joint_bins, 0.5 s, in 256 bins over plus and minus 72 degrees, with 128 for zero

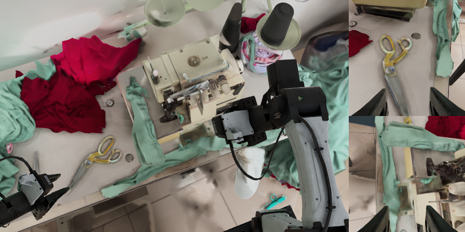R joints -16 79 81 -85 -43 -106, 258 -185 258, 27 63 -73, 95 -6 30, 34. L joints 29 109 67 -69 58 113, 303 238 103, 25 -83 -50, -96 -30 1, 41. Camera 62 7 1059, 31 -12 -94, -35 -94 0

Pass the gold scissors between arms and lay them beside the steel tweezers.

128 128 128 128 128 128 92 128 128 128 128 128 128 107
